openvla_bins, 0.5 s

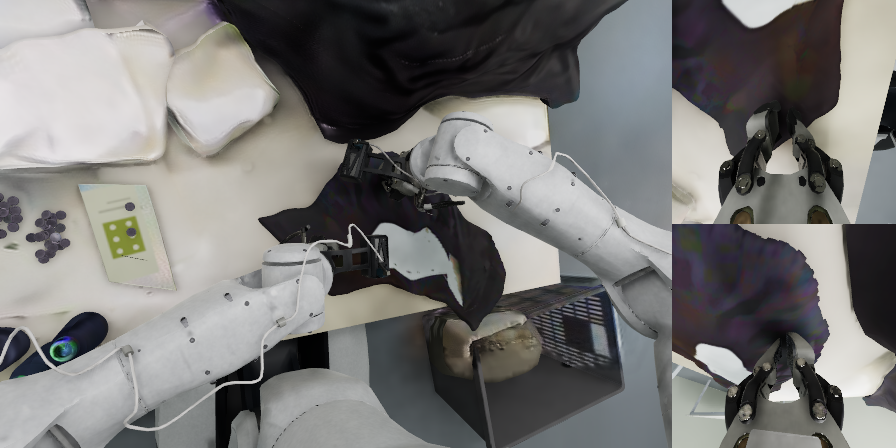R 103 -86 770, -29 4 96, 26 -96 12, 6. L -22 65 730, 14 -6 99, 6 100 5, 8. Camera 717, 33 1 -94

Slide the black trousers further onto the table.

120 130 120 130 128 121 13 124 136 124 128 128 128 17
